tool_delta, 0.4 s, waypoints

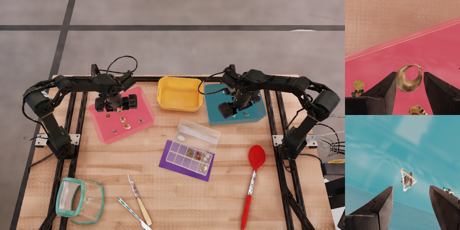R 280 1007 476, 0 100 -3, 88 1 47, 35. L -243 1035 500, -2 100 8, 99 1 11, 27. Camera 1052, 0 91 41, 100 0 0

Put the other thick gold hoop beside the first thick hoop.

R500500500500500500499 L412598409485495518495
